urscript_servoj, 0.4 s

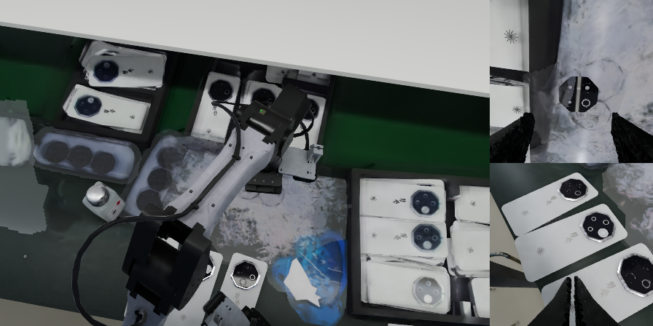R joints 65 64 17 4 7 6, 145 55 65, 42 60 -68, 82 -57 0, 6. L joints -24 132 116 -68 -2 63, 435 11 77, 11 -2 -99, -99 -5 -11, 71. Camera 102 3 951, 36 5 -93, 15 -99 0
servoj([1.1358, 1.1191, 0.3002, 0.0683, 0.1161, 0.1133]) # right
rq_move(239) # right
servoj([-0.4228, 2.3029, 2.0272, -1.1839, -0.0264, 1.0956]) # left
rq_move(62) # left

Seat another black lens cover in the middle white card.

rq_move(241) # right
servoj([-0.4353, 2.3140, 2.0136, -1.1882, -0.0462, 1.1023]) # left
rq_move(61) # left
